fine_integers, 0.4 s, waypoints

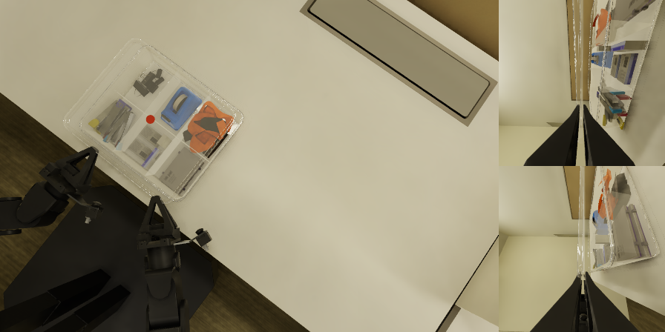R 327 -67 92, 71 70 1, 2 -1 -100, 6. L 326 108 91, 100 -6 1, 1 0 -100, 5. Camera 432 -232 832, 10 7 -99, 60 -80 0
32724,-6687,9197,-14774,6029,-6370,569,32576,10819,9077,-11689,12439,-12633,545

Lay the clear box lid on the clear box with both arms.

33032,-7128,8568,-14740,6232,-6324,0,32752,10409,8535,-11737,12580,-12595,0
